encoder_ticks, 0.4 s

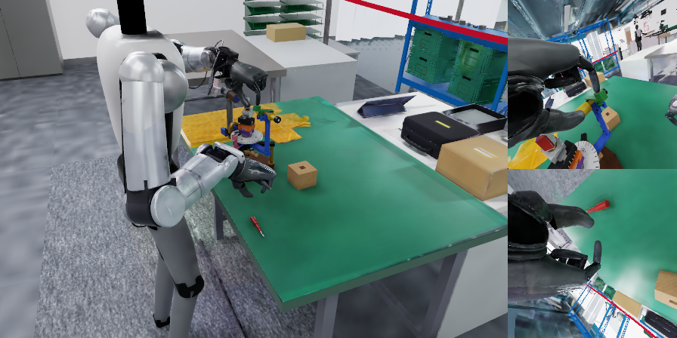R joints 8 -27 26 -119 59 35 39, 295 -264 84, 12 -19 -98, 99 -2 12, 25, tips 69 133 64, 40 130 142, 26 99 68, 2 107 72, -20 113 68. L joints -61 8 -68 -92 -32 -28 5, 371 -70 288, 17 -38 -91, -20 89 -41, 41, tips 54 -121 96, 5 -137 150, -8 -97 68, -29 -99 69, -49 -97 67. Camera -161 -1176 768, 38 77 -51, 90 -44 0
2139,1741,2342,693,2724,2449,2488,25,69,133,64,40,130,142,26,99,68,2,107,72,-20,113,68,1359,2141,1274,1004,1689,1729,2104,41,54,-121,96,5,-137,150,-8,-97,68,-29,-99,69,-49,-97,67

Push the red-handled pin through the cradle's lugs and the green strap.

2180,1765,2361,731,2827,2427,2498,24,68,133,64,40,130,142,26,99,68,2,107,71,-20,113,68,1374,2144,1265,997,1680,1738,2110,45,53,-122,96,5,-137,150,-8,-97,68,-29,-99,69,-49,-97,67
